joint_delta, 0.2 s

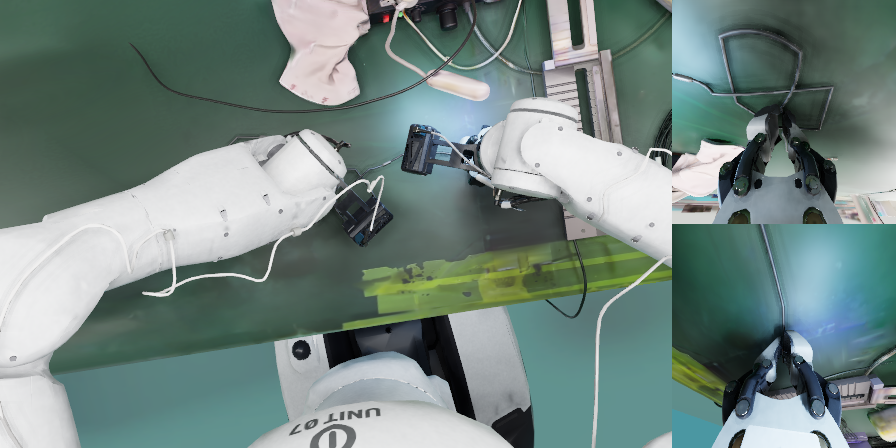R joints -60 -36 38 -108 -45 -18 73, 317 -225 10, 6 13 -99, 90 -44 0, 2. L joints -4 -89 41 -81 60 -43 -21, 342 17 10, 1 0 -100, -50 86 0, 2. Camera 295 -79 857, -3 11 -99, -25 -96 -9

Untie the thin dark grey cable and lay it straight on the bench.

R498502499499499500499498 L500500500500500500500498
